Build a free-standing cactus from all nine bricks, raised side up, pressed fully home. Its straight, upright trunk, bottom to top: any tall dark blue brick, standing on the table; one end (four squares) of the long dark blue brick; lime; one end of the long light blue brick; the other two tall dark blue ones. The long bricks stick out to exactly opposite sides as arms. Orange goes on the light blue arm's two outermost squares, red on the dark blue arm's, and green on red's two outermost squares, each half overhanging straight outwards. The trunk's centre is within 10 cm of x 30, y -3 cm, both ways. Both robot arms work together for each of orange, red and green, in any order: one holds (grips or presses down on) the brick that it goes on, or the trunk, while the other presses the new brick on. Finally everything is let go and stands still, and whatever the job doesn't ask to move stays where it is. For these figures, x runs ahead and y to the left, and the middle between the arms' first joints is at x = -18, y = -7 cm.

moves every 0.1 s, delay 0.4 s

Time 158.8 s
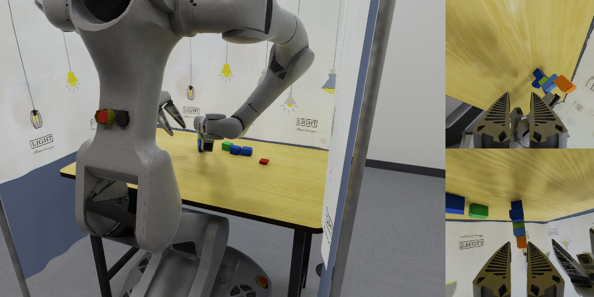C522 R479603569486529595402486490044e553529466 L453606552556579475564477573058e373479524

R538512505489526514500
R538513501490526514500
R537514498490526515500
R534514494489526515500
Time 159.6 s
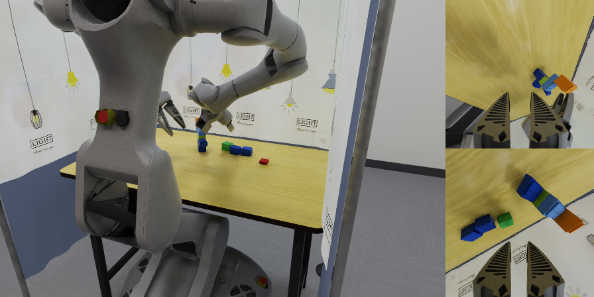C522 R506610576529562573434458562044e547534468 L453606551556579475565477573058e372479524

R515510482489524517500
R511510481488524518500e497493506
R506507482489523520500e499490507
R503496490492522520500
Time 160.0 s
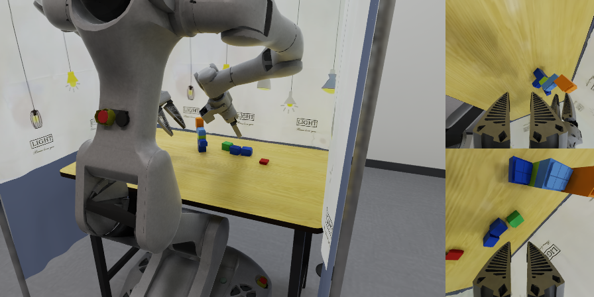C522 R515614571534579551470458586044e543533471 L453605551556579475565477573058e372479524

R503495490492522520500
R499499486490521522500
R497500487490521523500e505494500
R497505491492518521500e505495500
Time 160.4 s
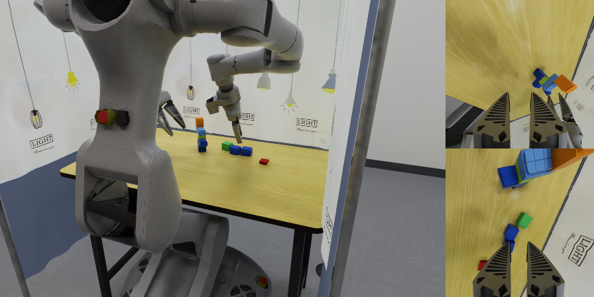C522 R517618563522594527510471595044e542533472 L453605551556579475565477573058e372479524

R500502501495517518500
R500508502498510510500
R499517498498503503500
R497511498e500498501
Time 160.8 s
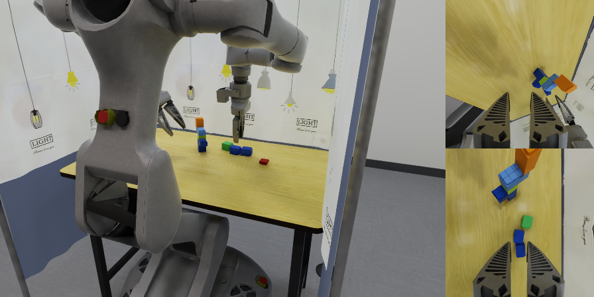C522 R515617558496599511543492590044e543532473 L453605551556579475565477573058e372479524

R498503499e502495502
R502496503
R502497502
R501498502
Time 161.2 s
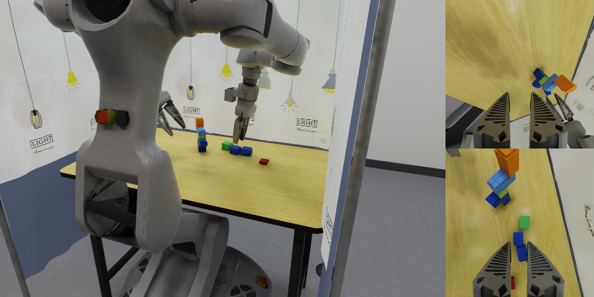C522 R515621559485599508553501585044e542533472 L453605551556579475565477573058e372479524

R501498502
R501498501
hold
hold
hold
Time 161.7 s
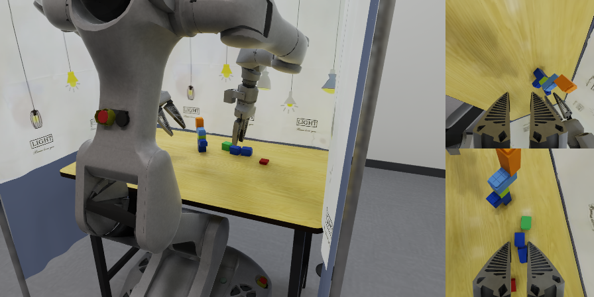C522 R514621559485599508553501585044e542532473 L453605551556579475565477573058e372479524

hold
R499508500
R497515502
R495521501
R495522500
R496519499e496502501
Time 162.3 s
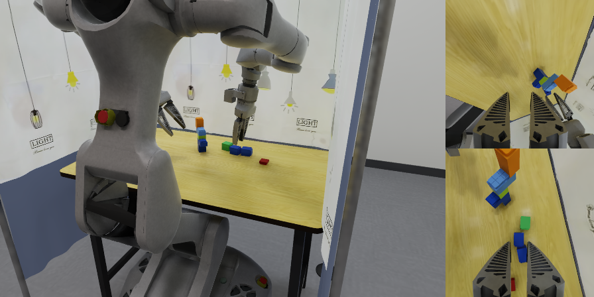C522 R515621559485599509553500585044e542532473 L453605551556579475565477573058e372479524

R497516499e498500501
R500505503501500500460
R500501503501500500460
R499501501500500500469
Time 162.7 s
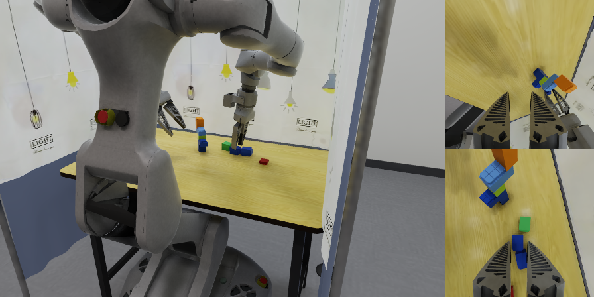C522 R513627560485599508553501585044e539534473 L453605551556579475565477573058e372479524

R499501500500500500469
R499500500500500500469
hold
hold
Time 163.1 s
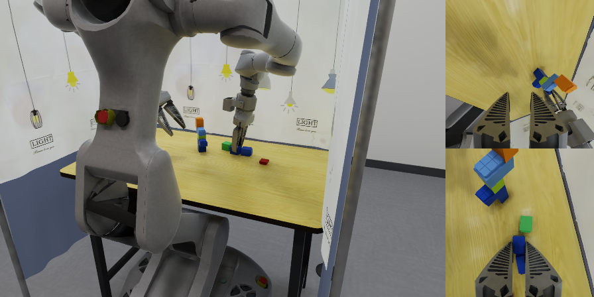C522 R513630560485599509553501585032e539534473 L453605551556579475565477573058e372479524

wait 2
R498487501
R496473502
R493464503502495497490
R490462502504490493490
R491467503509484488490
R492471506512480484490e516475501
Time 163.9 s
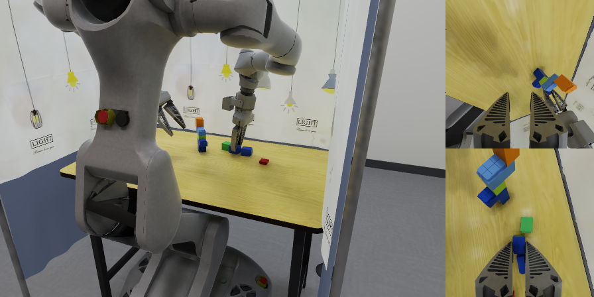C522 R512627560485599508553501585032e539533474 L453605551556579475565477573058e372479524

R492475509514479483490e514475502
R490471514516480483490
R489470516518480483490
R485470516518481484490
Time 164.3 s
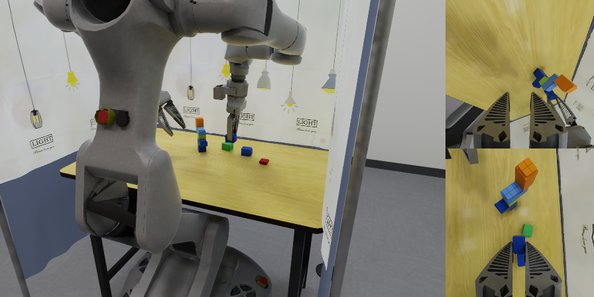C522 R508615560495599514538489592032e543526475 L453605551556579475565477573058e372479524

R482468516518481485490
R479467516519481485490
R476466514519480486490
R473466512519480486490
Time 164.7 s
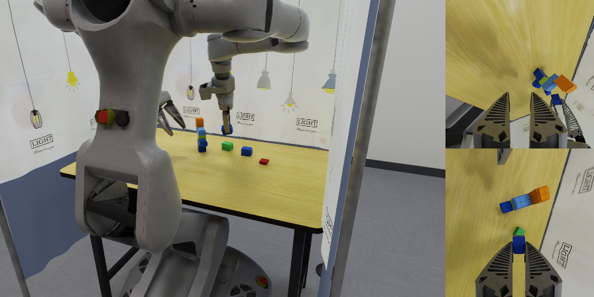C522 R503606564511593536505463593032e547519475 L453605551556579475565477573058e372479524

R472467510519481485490
R470468508519481485490
R473472506516483487490e494497504
R477477504514486489490e499509499
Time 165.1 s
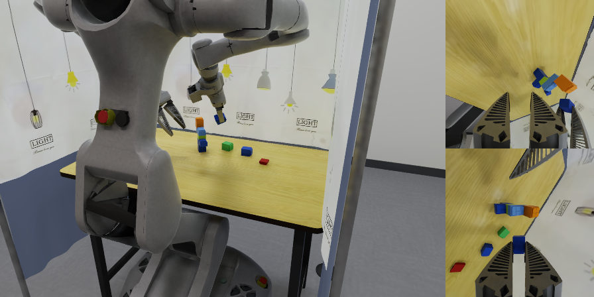C522 R496595569516577562471444577032e548513477 L453605551556579475565477573058e372479524

R481488498512486487490
R480495495512485486490
R479493497514483483490e495505502
R481496496514483481490
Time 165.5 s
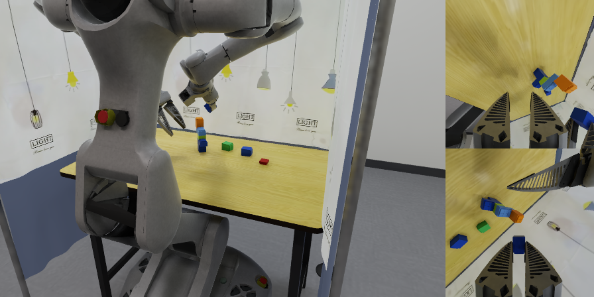C522 R485583573511556582443436551032e545508479 L453605551556579475565477573058e372479524

R484504494513483480490
R485503496513483480490e492501504
R491509497512483478490
R495518495511484477490
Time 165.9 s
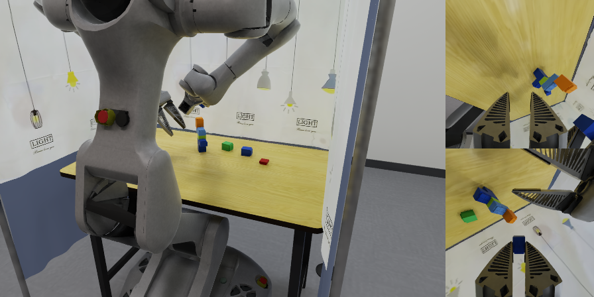C522 R478580571502538592421444525032e544511479 L453605551556579475565477573058e372479524

R499526495510485476490e509516492
R502532495509485476490e516522486
R511538497505491482490
R508534498503495490490
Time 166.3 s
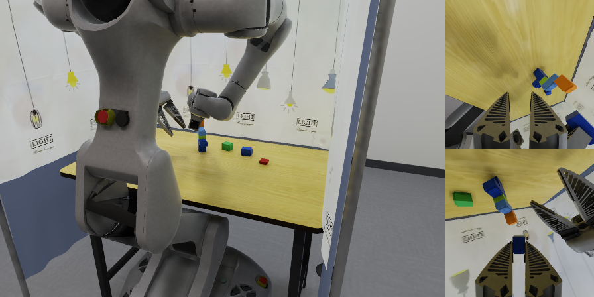C522 R474583569488523597405469496032e541511481 L453605551556579475565477573058e372479524

R500525498501497497490e511528483
R498520497e514527480
R504512498
R502506498
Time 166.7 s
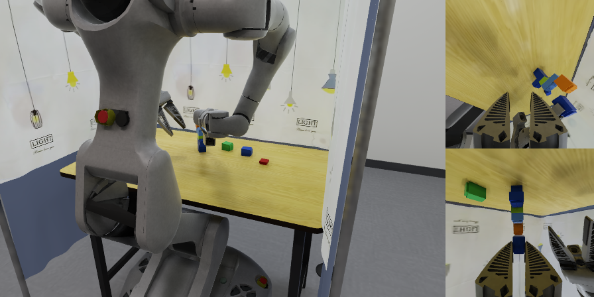C522 R476595568478517596403498478032e545518477 L453606551556579475565477573058e372479524

R498499500
R497499500
R498499500
R498499500
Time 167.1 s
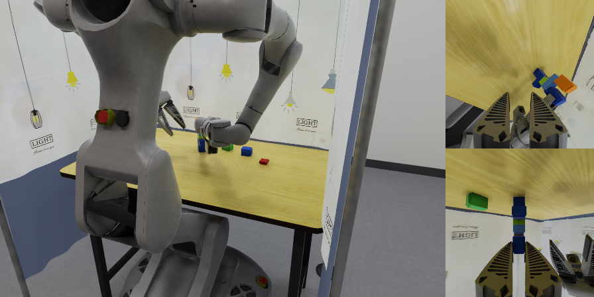C522 R476601568476518595403499476032e548525472 L453606551556579475565477573058e372479524

hold
hold
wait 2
R500502500
R501505500501500502490
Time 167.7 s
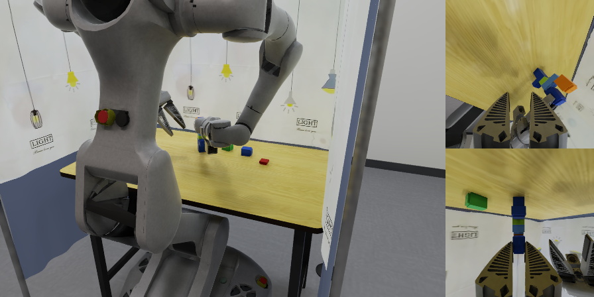C522 R476601568476518595403499476032e548526472 L453606551556579475565477573058e372479524

R501505500e508515486
R502505500e510513485
R506508499
R503505499
hold
R500501499
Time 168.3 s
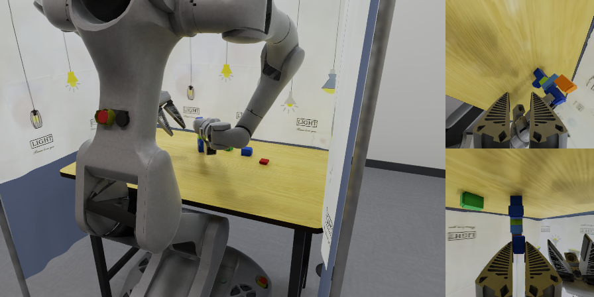C522 R475601568475516595403498475032e548529470 L453606551556579475565477573058e372479524

R500502499e504504494
R501502500e505505493
R502504499
R501503499
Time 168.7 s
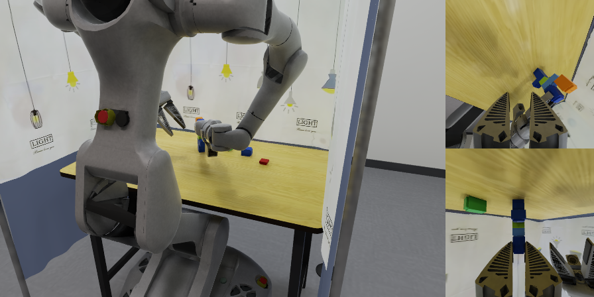C522 R476603568475516596403498475032e550531468 L453606551556579475565477573058e372479524

R501503499
R501502499
R501502499
hold
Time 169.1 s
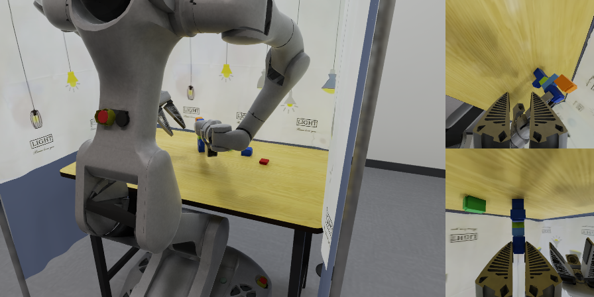C522 R476603568475516596403497475032e551532466 L453606551556579475565477573058e372479524

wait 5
R500501500
R500503500
R500504500
hold
hold
hold
hold
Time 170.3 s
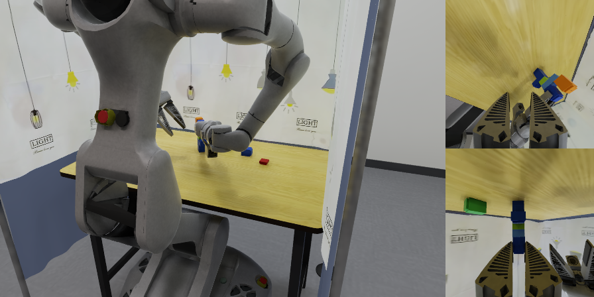C522 R476604568476516596403498476032e551532466 L453606551556579475565477573058e372479524

L502496508502504504487
L504491516504508509487
L508485530509512515493
L509481539513516519500
L516477543515518520500
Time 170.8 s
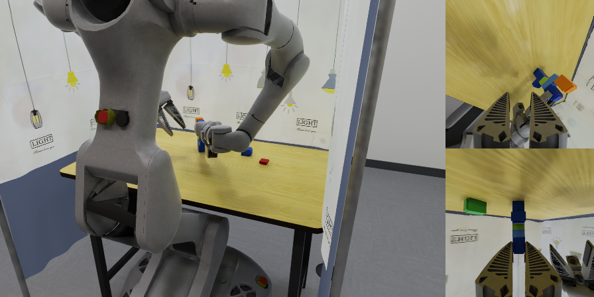C522 R476604568476516596403498476032e550533466 L453605552554580475566478572056e374479524

L520477542516518519500
L531480537516518518500e579482492
L539482532516518517500e584489486
L540494521513516512500
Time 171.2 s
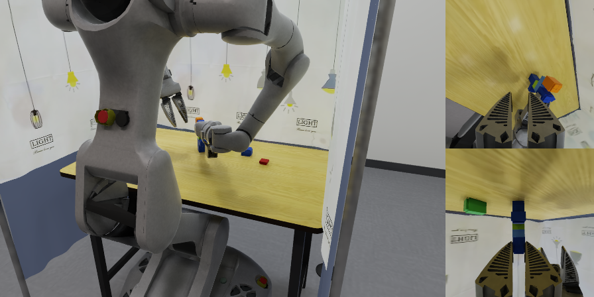C522 R476604568476516596403498476032e550533466 L455600563532592478581486556045e390471527

L534510510510512508500
L516519503505506505500
L508516500e521509495
L501508501e513504496
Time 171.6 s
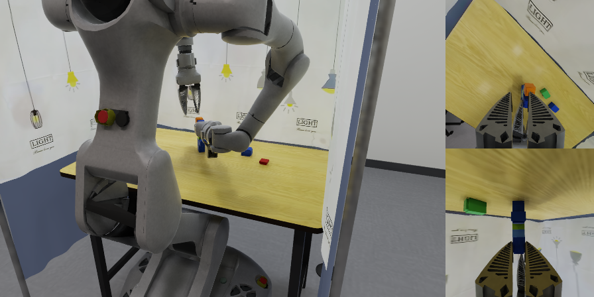C522 R476604568476516596403498476032e550533466 L467593578505600494594497534045e418467525

L505500500
L504497501
L502498501
L502498501
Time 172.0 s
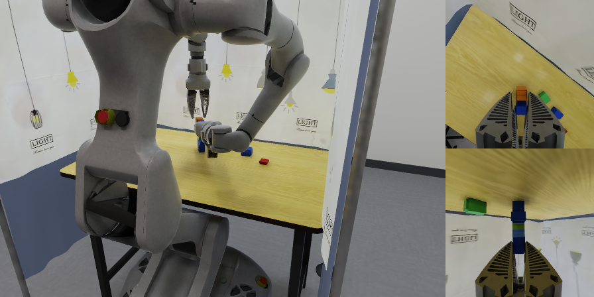C522 R476604568476516596403498476032e550533466 L472599579498600500596501527045e429470523

L502499500
hold
hold
hold
hold
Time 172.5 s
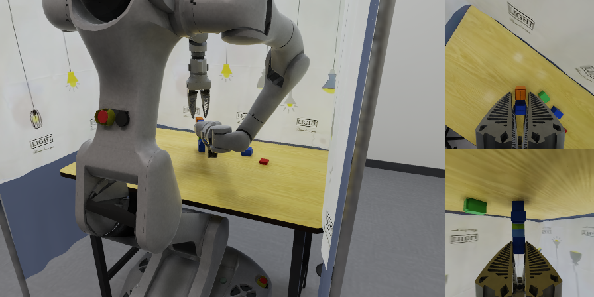C522 R476604568476516596403498476032e550533466 L472599579499600501596501526045e430470522

L500508500
L500516500
L499518499
L498516500
L498509501500499500495
L498504501500499500495e506502498
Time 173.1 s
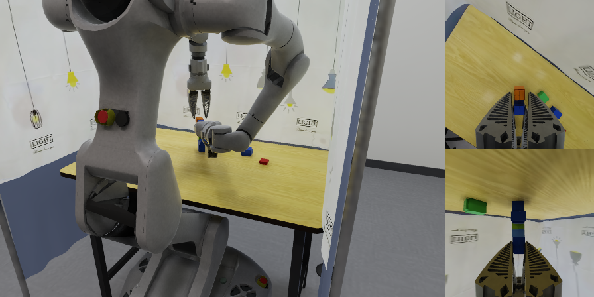C522 R476604568476516596403498476032e550533466 L473600579500600501596500526045e431470522

L498502501500500500490e506501497
L502499501501501500490
L501499501500500500490
L500499501500500500490
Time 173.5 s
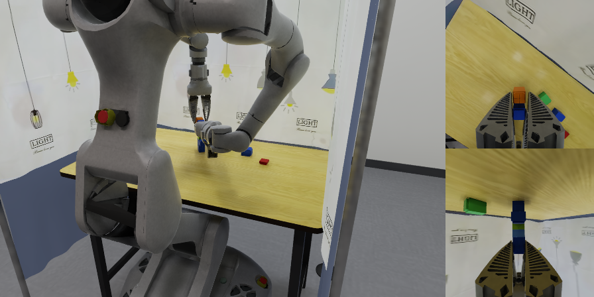C522 R476604568476516596403498476032e550533466 L473605579500600500596500527042e432473523

L500500501500500500490
L500500500500500500490
L500500500500500500495
L500500500500500500495
